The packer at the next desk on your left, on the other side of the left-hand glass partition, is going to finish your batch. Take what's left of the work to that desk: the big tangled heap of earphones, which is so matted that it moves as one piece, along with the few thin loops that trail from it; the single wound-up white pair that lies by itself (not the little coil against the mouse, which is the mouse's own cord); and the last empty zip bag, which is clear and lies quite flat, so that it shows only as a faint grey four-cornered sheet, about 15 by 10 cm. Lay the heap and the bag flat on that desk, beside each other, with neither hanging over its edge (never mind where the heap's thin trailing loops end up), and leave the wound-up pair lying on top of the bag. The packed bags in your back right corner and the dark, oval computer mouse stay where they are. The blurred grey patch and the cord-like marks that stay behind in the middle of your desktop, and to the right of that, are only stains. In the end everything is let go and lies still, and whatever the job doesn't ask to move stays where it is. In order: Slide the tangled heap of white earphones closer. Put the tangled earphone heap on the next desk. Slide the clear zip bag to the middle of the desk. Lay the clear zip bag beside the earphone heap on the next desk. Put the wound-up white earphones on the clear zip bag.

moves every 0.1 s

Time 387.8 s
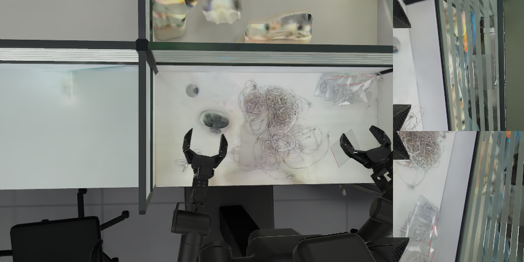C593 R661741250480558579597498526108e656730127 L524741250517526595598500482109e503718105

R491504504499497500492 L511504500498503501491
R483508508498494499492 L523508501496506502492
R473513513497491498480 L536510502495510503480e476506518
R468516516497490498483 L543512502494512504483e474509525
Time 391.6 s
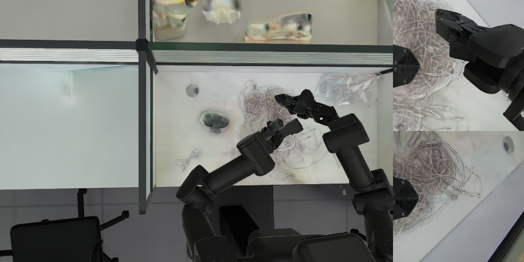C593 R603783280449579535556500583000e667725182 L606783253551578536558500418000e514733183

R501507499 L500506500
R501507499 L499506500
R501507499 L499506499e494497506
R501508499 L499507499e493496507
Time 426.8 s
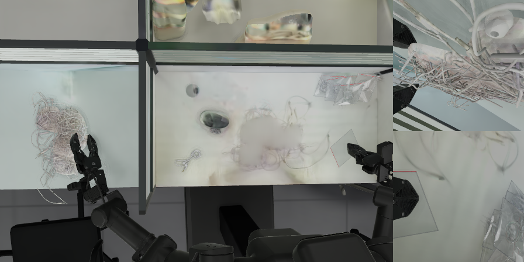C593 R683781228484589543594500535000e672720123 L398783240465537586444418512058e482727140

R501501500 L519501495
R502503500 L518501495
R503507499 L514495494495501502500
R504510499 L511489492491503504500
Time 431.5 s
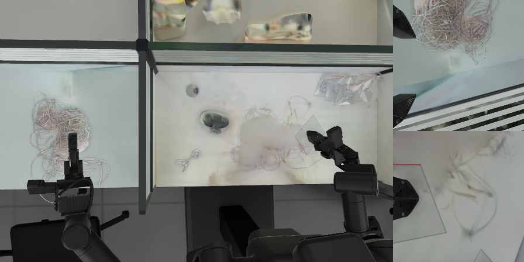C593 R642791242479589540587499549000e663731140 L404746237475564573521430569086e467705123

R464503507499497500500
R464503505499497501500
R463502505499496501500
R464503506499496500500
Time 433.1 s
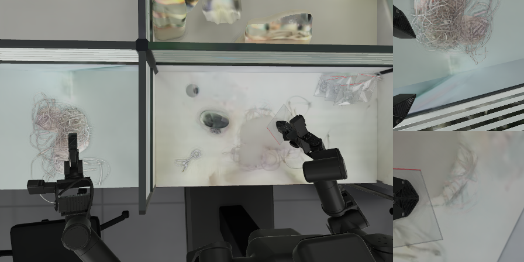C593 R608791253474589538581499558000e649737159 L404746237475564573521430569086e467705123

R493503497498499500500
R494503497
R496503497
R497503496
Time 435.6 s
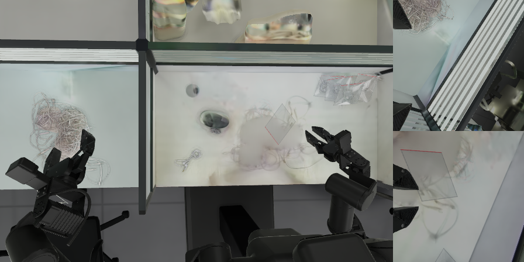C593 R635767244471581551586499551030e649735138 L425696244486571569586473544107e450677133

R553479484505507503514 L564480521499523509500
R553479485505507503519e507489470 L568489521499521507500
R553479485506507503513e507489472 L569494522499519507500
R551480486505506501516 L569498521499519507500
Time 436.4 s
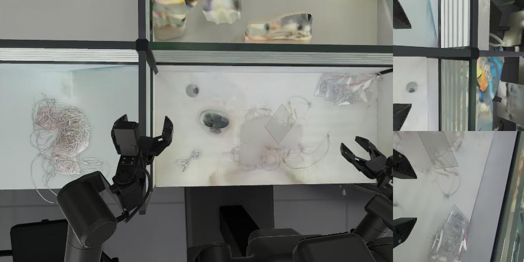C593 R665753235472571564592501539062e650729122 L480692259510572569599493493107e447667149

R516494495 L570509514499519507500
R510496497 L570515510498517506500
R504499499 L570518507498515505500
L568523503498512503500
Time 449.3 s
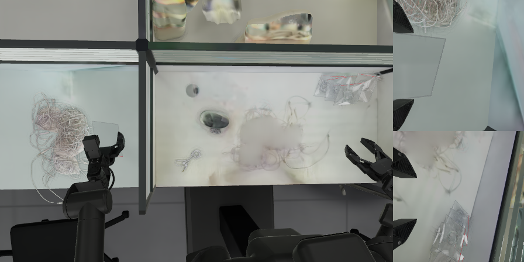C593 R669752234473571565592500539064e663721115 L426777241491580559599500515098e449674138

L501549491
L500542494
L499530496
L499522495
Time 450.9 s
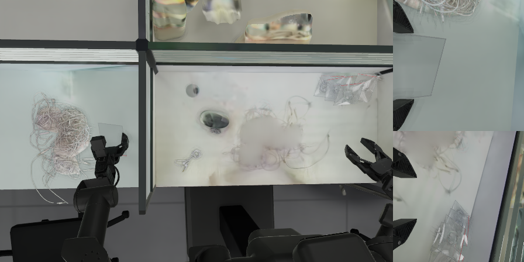C593 R669752234473571565592500539064e663721115 L426794240491581558599500515099e447673154

L500503497499501500511
L500501498500500500509
L499500499500500501505
hold
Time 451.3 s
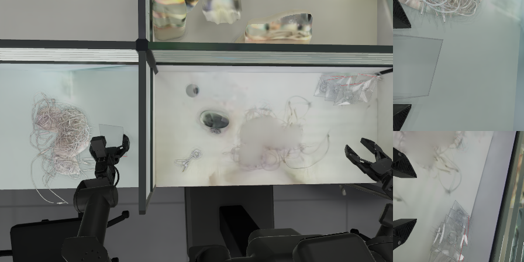C593 R669752234473571565592500539064e663721115 L425795239491581558599500515108e447673154

hold
hold
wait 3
L500491500
L500481500
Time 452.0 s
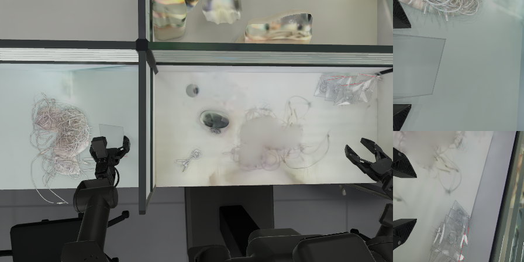C593 R669752234473571565592500539064e663721115 L426794238491582557599501514108e447674150

L500469512
L501463522
L503454527502502500500
L503447529
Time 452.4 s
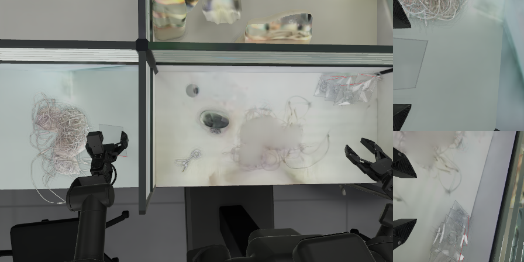C593 R669752234473571565592500539064e663721115 L427779244492582557599501513108e448675143

L503436536502502500500
L504430540502503500500
L504426542503503500495
L505426542502503500495
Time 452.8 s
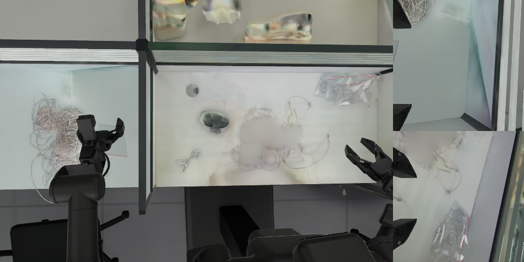C593 R669752234473571565592500539064e663721115 L429753258494582557600500510107e447671147

L504427540502502500494
L503426541502502500500
L504427539502502500500
L506426540502503501500
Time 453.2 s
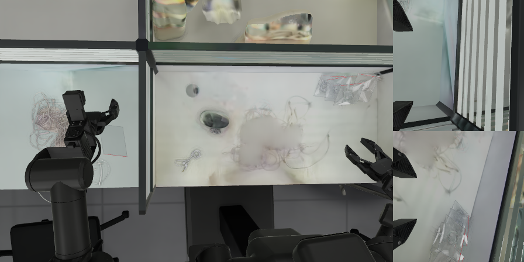C593 R669752234473571565592500539064e663721115 L431726272496582558600500506102e447664160

L516429536502503501500
L526431534502503500500
L543442526501509500490
L555450520501514500490
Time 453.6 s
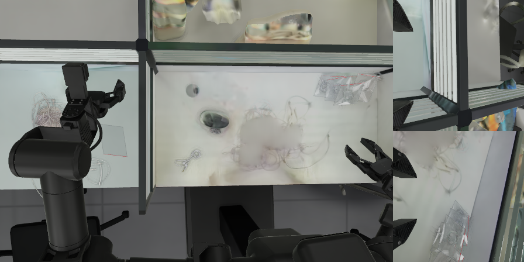C593 R669752234473571565592500539064e663721115 L444702283501581558600500497099e449654172

L567467509500519500484
L573478502500521500489
L575492494499520501487
L577497491500518500492e503489502
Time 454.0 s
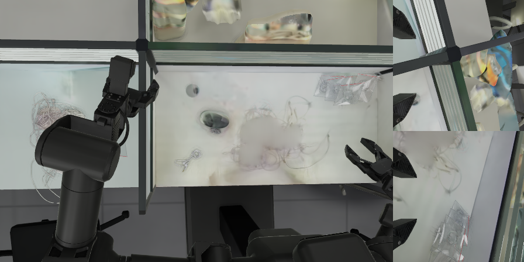C593 R669752234473571565592500539064e663721115 L474695283517582555595500470083e451649176

L575506485500519500488e501492499
L571511480499520501491
L566521470495520503488
L561528464493520506492
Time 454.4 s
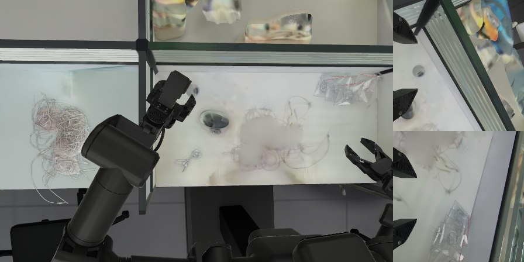C593 R669752234473571565592500539064e663721115 L502700273529584546584501445071e452646178

L548540455486516512495
L537546449480512517500
L523550446479510518500
L513553445481510518500e524475529
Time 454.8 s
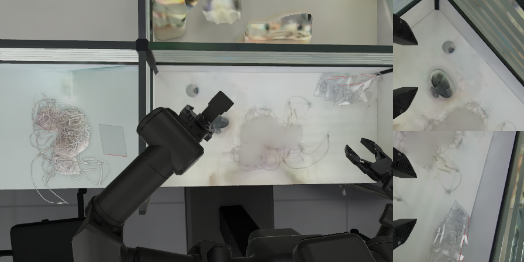C593 R669752234473571565592500539064e663721115 L515719252514597519573503431068e460639189

L506556444481510517500e527477528
L503554444482509518500
L500557448482508517500
L498561449482508516500
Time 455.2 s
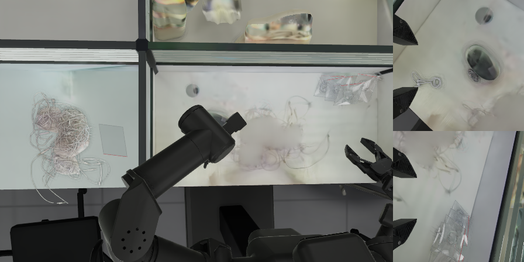C593 R669752234473571565592500539064e663721115 L516741232491599495563502422068e471635201

L493566456489505509500
L491569461496502502500
L489564467e491534505
L489557472497501500500e495531506
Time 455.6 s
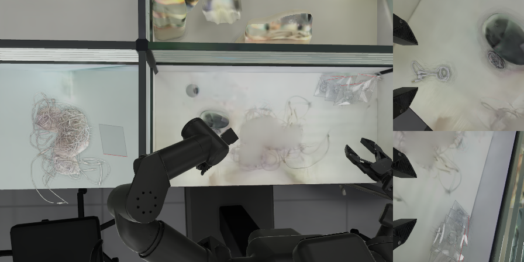C593 R669752234473571565592500539064e663721115 L512766219486599491560501420068e473646208

L490545480
L492538483
L494526489
L495518491
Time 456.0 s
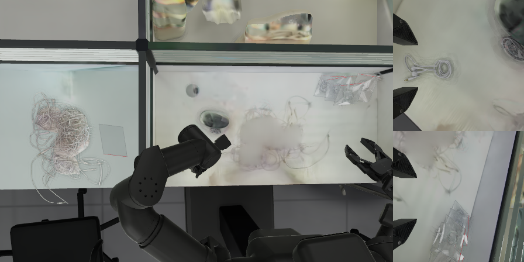C593 R669752234473571565592500539064e663721115 L509779214485598489559500419068e472654210

L498509497
L499504499
hold
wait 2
L501506501501500500495
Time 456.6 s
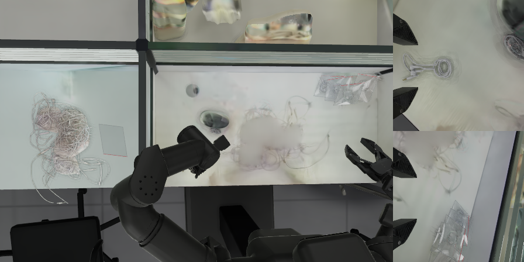C593 R669752234473571565592500539064e663721115 L509781213485598489559500419068e472656210

L502512501501500499495
L503518500500499499491
L504521500500499500494
L502519499500500500493
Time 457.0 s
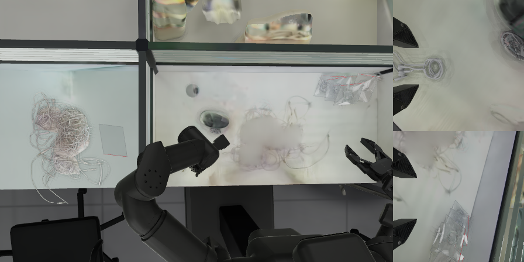C593 R669752234473571565592500539064e663721115 L510788214486599490560500420060e473660212

L501515499500500500495
L500511499500500500495
L500509500
L500504500500500500460
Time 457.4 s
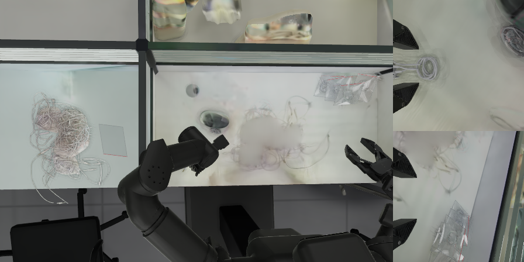C593 R669752234473571565592500539064e663721115 L510792214486599491559501420051e475663213

L500501499500500500460
L500500499500500500460
L500500499499500500472
L500500499499500500485
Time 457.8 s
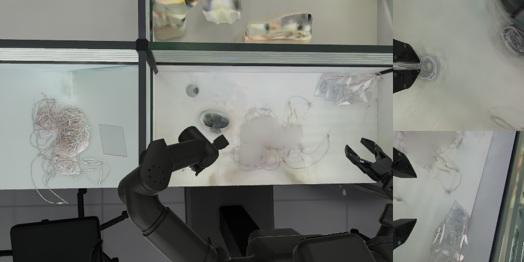C593 R669752234473571565592500539064e663721115 L510792214486599490559500420012e475663213

L500499500500500500489
L500494500500499500489
L500488499500499500489
L500477501
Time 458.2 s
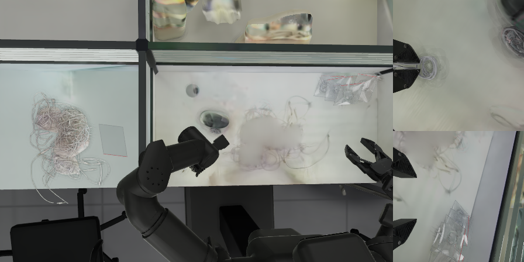C593 R669752234473571565592500539064e663721115 L510789213486599490560500420012e474661212

L500468501
L500463503
L501462504
L501477504
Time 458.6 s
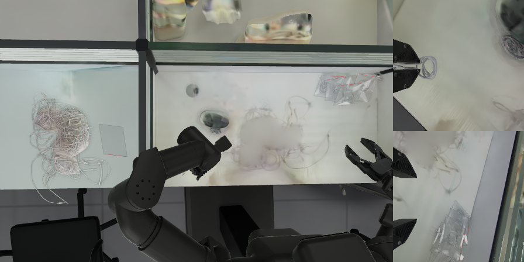C593 R669752234473571565592500539064e663721115 L510776213486598490560500420012e471653208

L501492504
hold
hold
L499488508502499498490
L499477515504498496490
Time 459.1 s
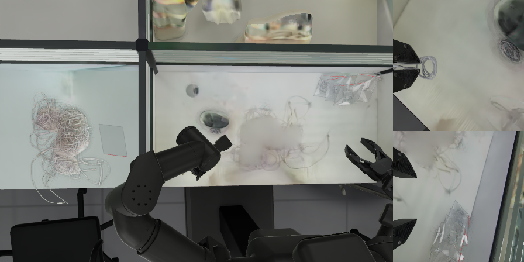C593 R669752234473571565592500539064e663721115 L510773215488599491561500421012e469651206

L499465526507497494490
L499459531508496494490
L499451537510494493490
L499446539510494492490
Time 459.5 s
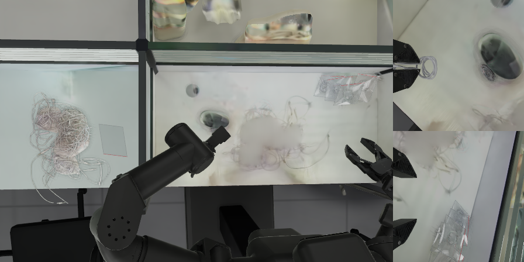C593 R669752234473571565592500539064e663721115 L510756226498600500566502425012e461644195

L499443541511494491490
L498442543512494491490
L498443542511494491490
L497443542511493492490
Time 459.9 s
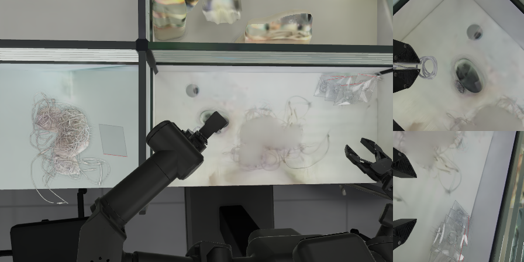C593 R669752234473571565592500539064e663721115 L510734241510599514572503431012e456641184

L497443542511493492490
L498442540511494491490
L496442540511494491490
L494443540511493491490e502486489
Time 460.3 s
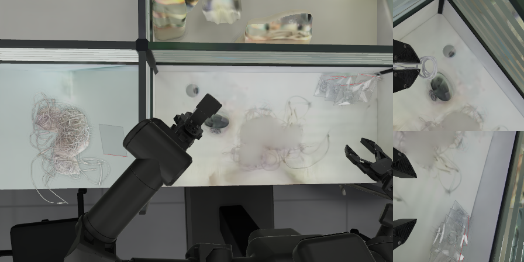C593 R669752234473571565592500539064e663721115 L509712257521594528578502438012e455638179

L487445540512492491490e499490487
L479446539513492491490
L469452536511490491490
L461456533509488492490
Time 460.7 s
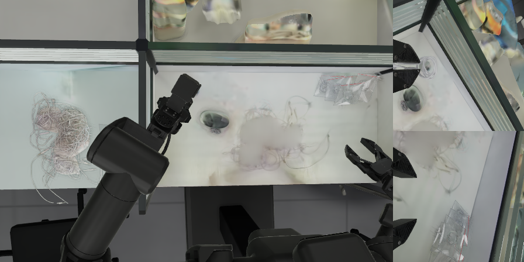C593 R669752234473571565592500539064e663721115 L500692272527585545585500448012e454636175

L449467527503485497490
L442476522499483500490
L438486517498484501490
L435494512498485500490e507487503
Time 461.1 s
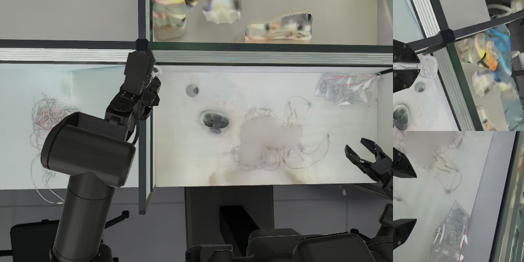C593 R669752234473571565592500539064e663721115 L477684280518585550595499468012e456633176

L435504506497485500490e505490501
L432508502497484502490
L436518496497483501490
L441527492496482501490
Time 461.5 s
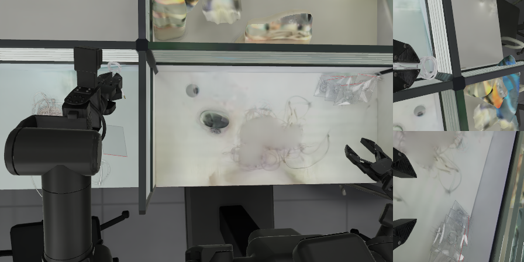C593 R669752234473571565592500539064e663721115 L451688281505587549599500490012e457632177

L450541484491487500490
L458548479487493499490
L469554474485496500490
L477557472486497500490e502505511
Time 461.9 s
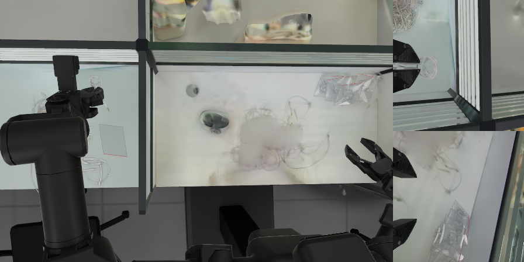C593 R669752234473571565592500539064e663721115 L436707273501594535600499500012e457636181

L486560470487498500490e499509507
L489560467487497500490
L495561467487498499490
L495561467487498500490
